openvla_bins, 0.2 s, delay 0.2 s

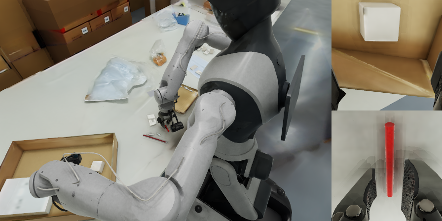R -2 83 1080, 0 66 75, -89 34 -30, 22. L -314 311 721, -5 49 87, 96 -21 18, 79. Camera 874, 0 -67 -74

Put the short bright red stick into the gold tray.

128 128 128 128 128 128 46 129 122 126 134 127 128 168
